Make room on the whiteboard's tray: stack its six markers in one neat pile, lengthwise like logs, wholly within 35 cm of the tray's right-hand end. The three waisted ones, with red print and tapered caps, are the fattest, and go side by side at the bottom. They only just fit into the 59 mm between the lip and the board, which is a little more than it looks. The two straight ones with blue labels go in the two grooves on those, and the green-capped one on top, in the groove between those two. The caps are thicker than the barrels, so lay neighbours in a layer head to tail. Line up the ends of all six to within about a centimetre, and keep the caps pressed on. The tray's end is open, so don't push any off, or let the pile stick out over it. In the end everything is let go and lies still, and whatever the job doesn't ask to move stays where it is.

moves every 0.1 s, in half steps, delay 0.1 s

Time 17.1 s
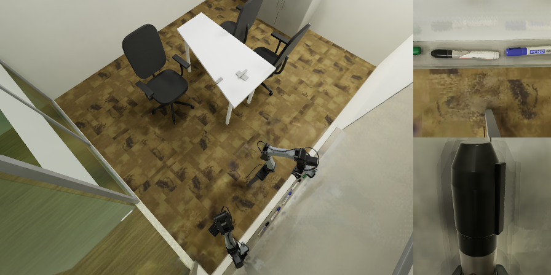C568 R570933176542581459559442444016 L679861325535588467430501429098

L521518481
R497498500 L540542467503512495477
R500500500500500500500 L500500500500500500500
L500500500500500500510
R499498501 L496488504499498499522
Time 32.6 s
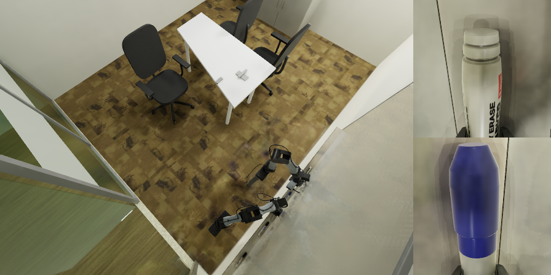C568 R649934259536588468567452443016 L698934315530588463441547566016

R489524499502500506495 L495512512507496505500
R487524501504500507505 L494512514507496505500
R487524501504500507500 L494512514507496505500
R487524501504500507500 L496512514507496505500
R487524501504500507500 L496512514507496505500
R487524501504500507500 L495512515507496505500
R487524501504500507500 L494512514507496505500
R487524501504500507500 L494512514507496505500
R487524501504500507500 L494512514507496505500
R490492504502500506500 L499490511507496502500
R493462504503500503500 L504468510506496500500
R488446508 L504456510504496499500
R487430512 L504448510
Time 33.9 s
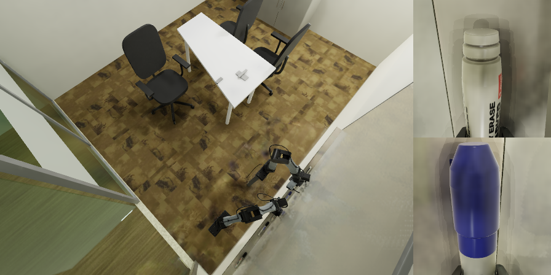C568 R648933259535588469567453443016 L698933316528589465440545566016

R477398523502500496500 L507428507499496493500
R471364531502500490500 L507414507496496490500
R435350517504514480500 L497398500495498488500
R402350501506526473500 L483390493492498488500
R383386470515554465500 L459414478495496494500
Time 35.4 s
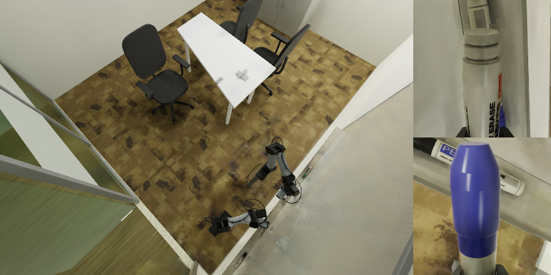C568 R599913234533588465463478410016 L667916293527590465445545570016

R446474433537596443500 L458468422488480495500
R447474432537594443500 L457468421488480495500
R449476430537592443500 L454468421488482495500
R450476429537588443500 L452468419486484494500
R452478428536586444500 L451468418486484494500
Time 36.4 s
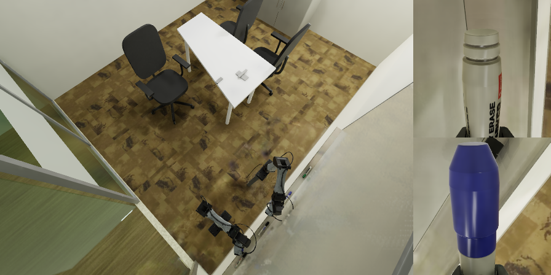C568 R567913200534585460411543515016 L642918264529590468440543568016

R475470391525566438500 L505552466499492508500
R489492395514546450500 L507538475494494505500
R504508403504526462500 L511528477490496504500
R527512425489506472500 L511520477489496502500
R533518444483500481500 L510514475489496502500
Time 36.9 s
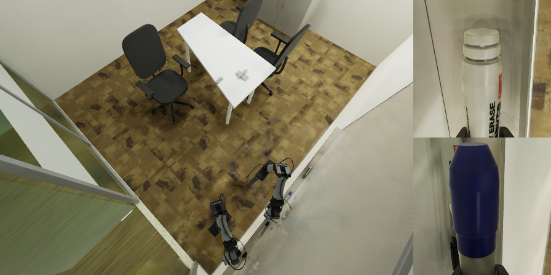C568 R557921184537586465439551560016 L642930262527593474437538568016

R529510461480498486500 L508508476490498501500
R522498464479498489500 L507504478490498501500
R518486466478500490500 L510502481492498499500
R516482470479500492500 L510502481492498499500
R513480475483500493500 L509502484492498499500
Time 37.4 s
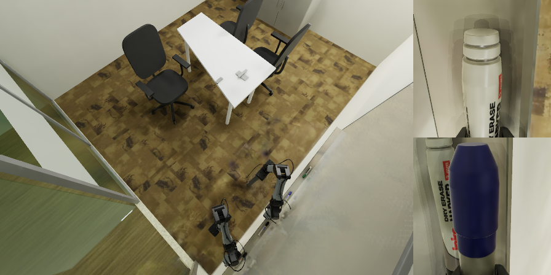C568 R559929181541584463441555560016 L642933261526593473437538568016

R513476478486500494500 L509504484492498499500
R511474479486498494500 L509502486494498500500
R511474482488498495500 L509502489
R509474484488498495500 L509502489
R511476485489498497500 L509502489
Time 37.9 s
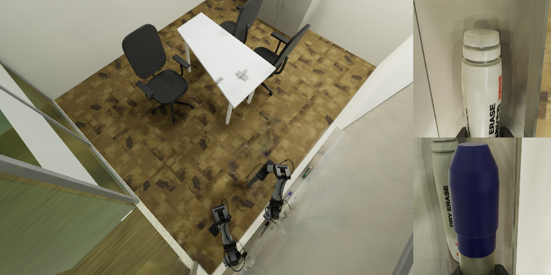C568 R560929180542583462442556559016 L642934260526592471437539567016

R509476484489498497500 L509502489
R509476484489498497500 L509502489
R509474484488500495500 L509500489
R509474484486498496500 L508500491
R509474484486500496500 L504500496
R508474485486500496500 L503502497
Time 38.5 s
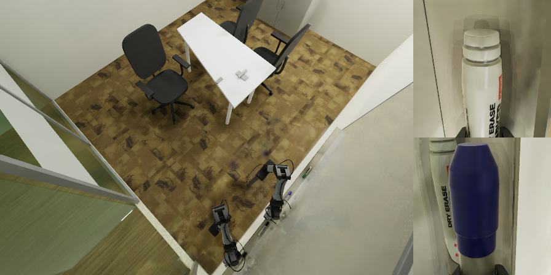C568 R560929180542583462442556559016 L642934259527592470437540566016

R508474485488500495500 L503500497
R508474485486498496500 L503500497
R509472484486498496500
R509472484486498496500
R509472484486498496500 L503502497
R509472484486498496500
R509472484486498496500
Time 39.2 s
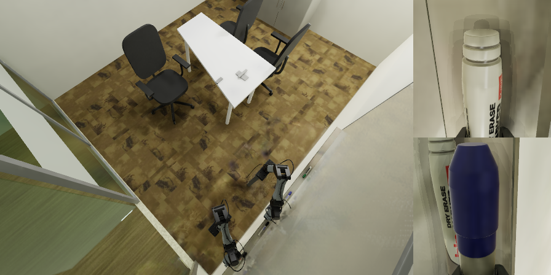C568 R560929180542583462442556559016 L643934259527591470437540566016

R508474485489498497500
R506480489490500498500
R506486492
R505490493
R502492493
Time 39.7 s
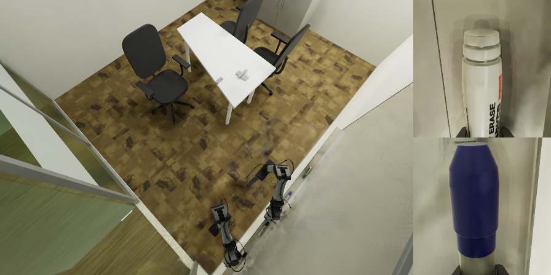C568 R561927179543580459443559556016 L643934258527591469437541566016

R502492493 L497500503
R500492494 L497502503
R500492494 L497500503
R503506492 L497502503
R506516489 L497502503
R508524488 L497500503
R506528492 L497502503
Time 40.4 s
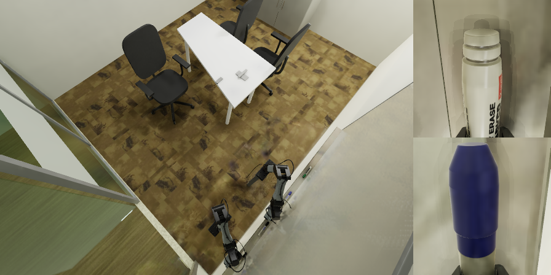C568 R561928178544580458443561555016 L643934258527591469437541565016

R505522493 L497502503
R503518492 L497500503
R502516493 L497502503
R505514490 L497502503
R508512488 L497502503
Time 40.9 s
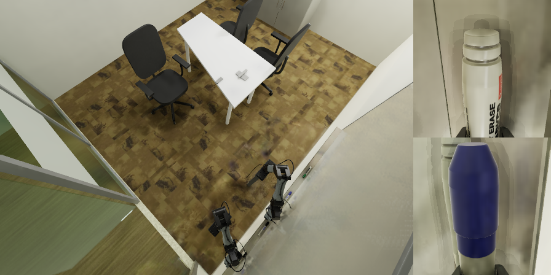C568 R563932177544579458443561555016 L643934258527591469437541565016

R506510489 L497502503
R502506490 L497500503
R499502490 L497500503
R499502493 L497500503
R499502496 L497500503
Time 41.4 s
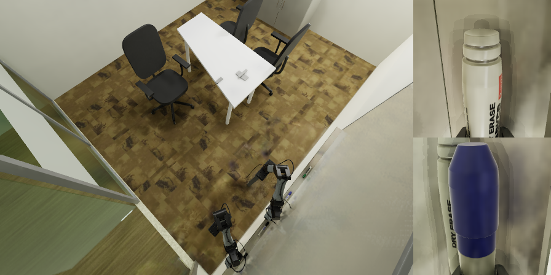C568 R564933176545579458443561555016 L643934258527591469437541565016

R499502496 L497500503
R497502497 L497500503
R497502497 L497500503
R497502497 L497500503
R497502497 L497500503
R497502497
R497502497
R499502496
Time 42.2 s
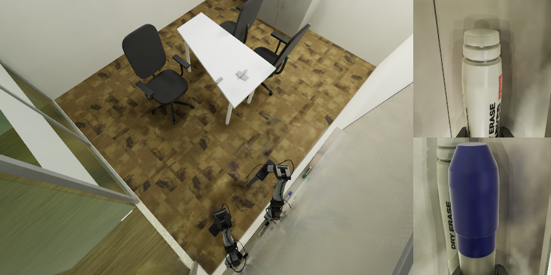C568 R564933176544579458443561555016 L643934258527591469437541565016

hold
hold
R500498497500500500514 L499500499500500500514
hold
R500496500 L500498500
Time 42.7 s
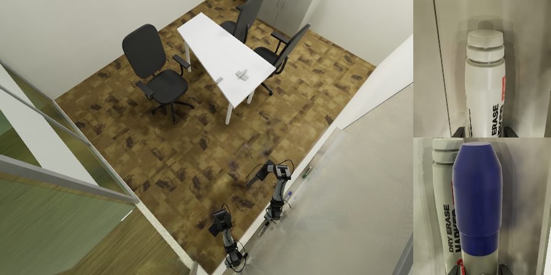C568 R563933176543579458443561555024 L643933258527591469436541565024

R497496505501500501492 L501500507500500500491
R495496507 L499496508
R494496508 L501490510
R494492508503500500507 L502484506499498496508
R491490508503500500507 L503476503497498497508
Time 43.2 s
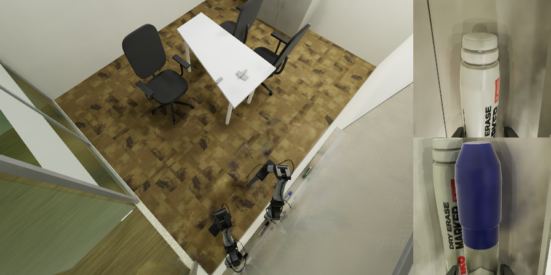C568 R563933176543579458443561555023 L642934259526592470436539566022

R490476506500500500505 L499464501495498497505
R489460502496498498500 L496452501495500497500
R490446501 L494436500492500497500
R490440501 L498420494488500495500
R491422514 L495388497481500490500
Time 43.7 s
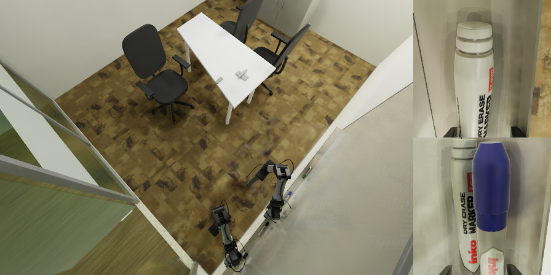C568 R562928176543578455443562554028 L641932262525594475435535567028

R489410526 L494366502477500486500
R506408567501484510500 L517370546470484487500
R524418605498472518500 L546388588468466488500
R541466637494452535500 L577426616465440499500
R540506644490444549500 L591456620463422509500
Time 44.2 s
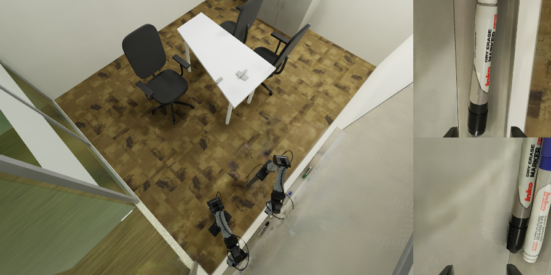C568 R567908184547575454437565541028 L640915271526591467431542559028

R539520623483442556500 L600474606461408516500
R538512597473442556500 L596480596459406520500
R541502576464442553500 L590478586457406524500
R549490564459440547500 L586480582456408526500
R553490560456436544500 L583482579456410526500
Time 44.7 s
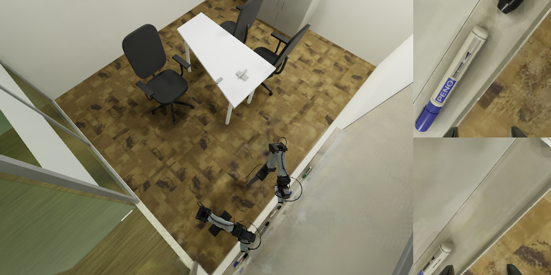C568 R582909211544584468411544493028 L658912294532589468407535504028

R556490557455434543500 L581486576456412526500
R560488556456430541500 L582484569456414526500
R563486556457426539500 L586482563455416524500
R566486553458422537500 L590476556455420521500
R568490555458420540500 L593474554455422519500
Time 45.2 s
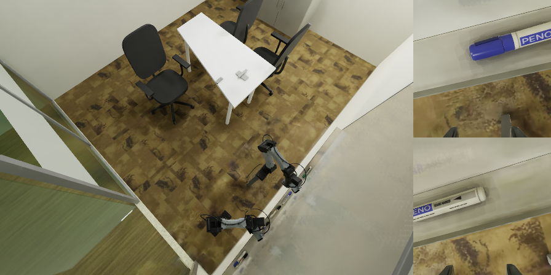C568 R598909227537587468419513442028 L675912311534589469421509440028

R570490555457418539500 L595474550456424517500
R572490557457414539500 L600470550457424514500
R570492555455412537500 L609466548458422513500
R571492552455412537500 L615462551460420509500
R572494551454410538500 L617462551461420508500
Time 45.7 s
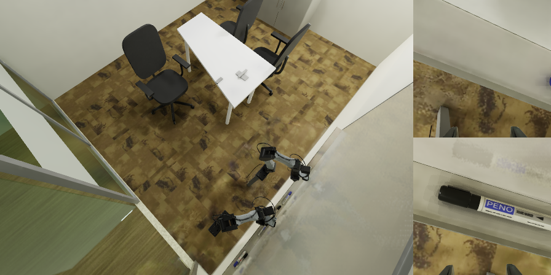C568 R616909242536587468461483409028 L691913325529590469470478407028

R574494550455410540500 L620466554464418508500
R577498547456408541500 L623472557467416511500
R575500546459408544500 L624476558469414514500
R573506543462408547500 L623482557474414513500
R568510541466408549500 L620488554478416514500
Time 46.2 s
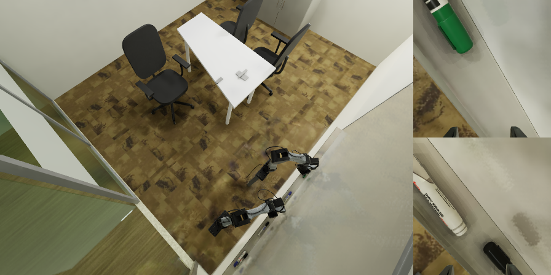C568 R636908256537587468519459411028 L710913336529590467528459413028

R552518531475420547500 L604496542484428509500
R538524522480430544500 L592502534488440505500
R509534508487452536500 L558510523496460498500
R490540495493470528500 L536516519500476494500
R477544489496484520500 L526510517505486490500
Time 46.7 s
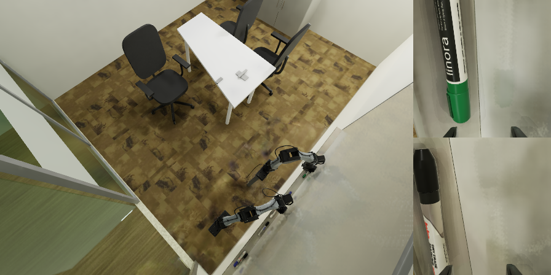C568 R650911263534589470560455434028 L724918341527591468564458435028

R478548487498492515500 L520508517506492489500
R482546489501496513500 L520504517506496489500
R489534491502498509500 L520498517508496488500
R492528491501498507500 L519494515508498488500
R491526490501500507500 L517492517508498488500
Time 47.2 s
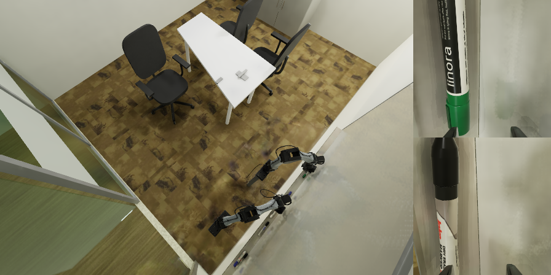C568 R648917263531590471565457438028 L725921341528591468566458438028

R489522488501500507500 L516492515509498489500
R489518488501500507500 L515492516509498489500
R488516489501500510500 L515492516509498489500
R488512489501500510500 L515492516509498489500
R488510489501500510500 L516492515509498489500
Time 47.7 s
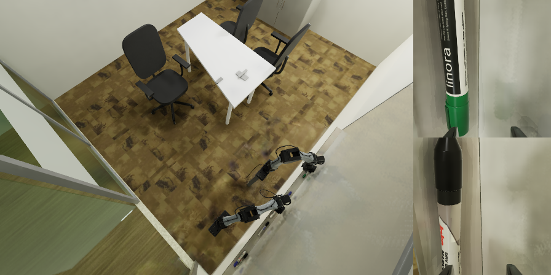C568 R648919263532590471565457438028 L725921341528591468566458438028

R488510489501500510500 L515494516509498489500
R488512489501500510500 L513494515508498491500
R488512489501500510500 L512494516508498491500
R488512489499500508500 L512494516508498491500
R489510488499502508500 L512494516508498491500
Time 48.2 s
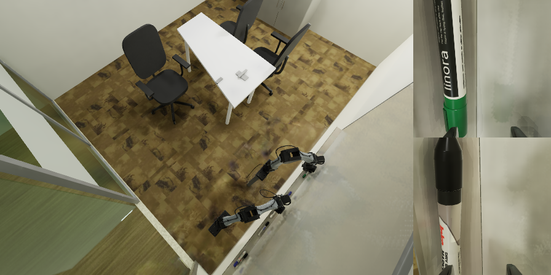C568 R648919263532590471565457438028 L725921341529590468566457438028

R488510489499502508500 L510492515509498492500
R488510489501500510500 L510492515509498492500
R488510489501500510500 L510492515509498492500
R488510489499500508500 L510492515509498492500
R488510489499500508500 L510492515509498492500
R488512489501500510500 L510492515509498492500
R489510488501500510500 L511492512506498492500
R488512489499500508500 L508492509505500493500
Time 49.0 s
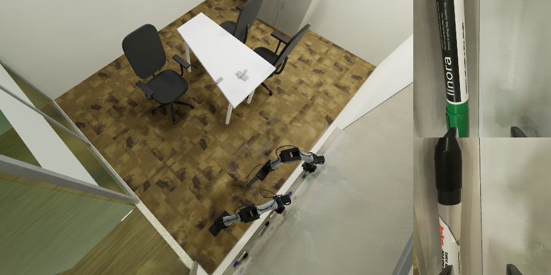C568 R648919263532590471566457438028 L726921342530591470566458438028

R488510489501502507500 L505490506503500495500
R488510489501502510500 L504490504
R488512489501500510500 L504490504
R488512489501500510500 L504490504
R488512489501500510500 L504490504
R488510489499502508500 L503490503
R488510489499502508500 L504492502
